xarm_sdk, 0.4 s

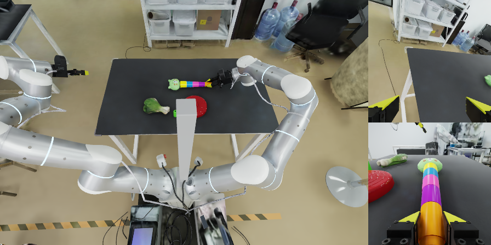R 707 -215 19, -2 90 -43, 100 3 0, 29. L 618 595 216, 57 -49 -66, -32 -87 37, 85. Camera -182 -13 1023, 49 -2 -87, -1 -100 1
right.set_servo_cartesian([707.4, -214.5, 19.5, 179.5, -64.7, 92.1])
right.set_gripper_position(293)
left.set_servo_cartesian([618.4, 595.0, 216.4, 150.7, -40.6, -0.1])
left.set_gripper_position(850)

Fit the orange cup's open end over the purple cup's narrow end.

right.set_servo_cartesian([707.4, -215.3, 18.3, 179.9, -64.5, 91.7])
right.set_gripper_position(497)
